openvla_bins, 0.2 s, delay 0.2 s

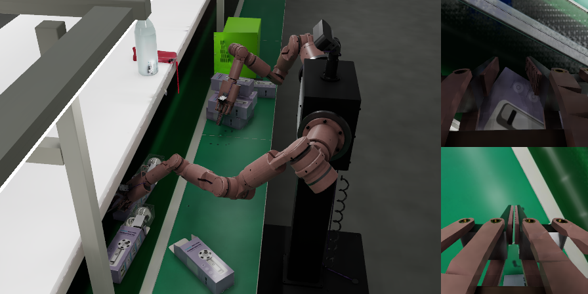R -6 -113 2252, -30 93 22, -82 -37 44, 2. L -414 223 1858, -77 52 37, -21 -75 62, 38. Camera 1291, 0 -83 -56

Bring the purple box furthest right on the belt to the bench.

128 135 125 123 122 125 0 129 122 135 131 130 132 116
